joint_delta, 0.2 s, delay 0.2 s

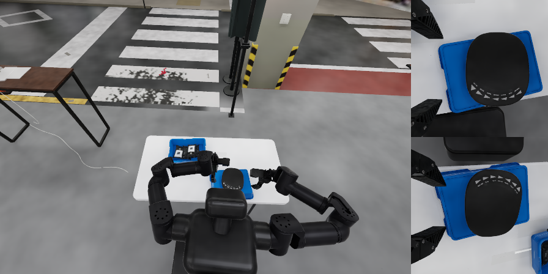R joints -62 -83 75 -133 -23 44 45, 400 -260 164, 21 26 -94, 98 -7 20, 79. L joints -71 27 -80 -110 -3 75 -72, 422 5 157, 4 -18 -98, -100 8 -6, 108. Camera -122 71 1285, 62 2 -79, 8 -100 3

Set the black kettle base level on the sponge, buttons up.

R477474481489490503533528 L468518504477506513477500
